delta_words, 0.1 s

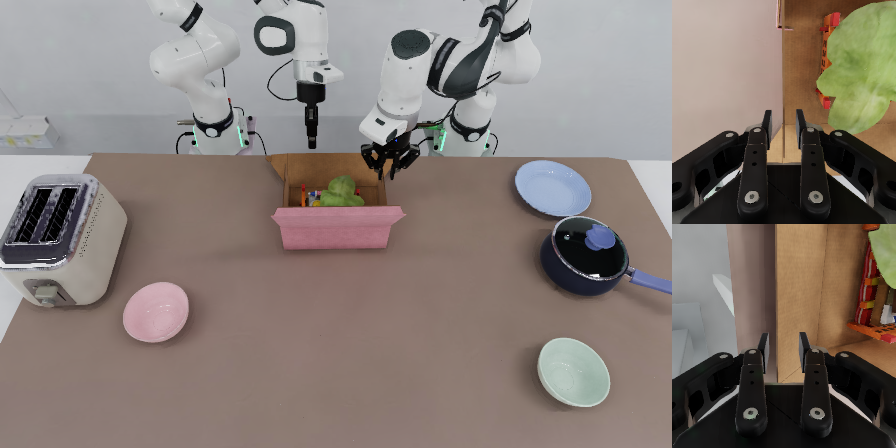R -53 819 859, 0 91 -41, 3 -41 -91, 32. L 133 764 695, -1 100 0, -100 -1 -2, 27. Camera 900, 1 81 58, 100 -2 0

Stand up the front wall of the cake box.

R down 7 near 3 open 1 L right 1 down 8 near 1 close 1
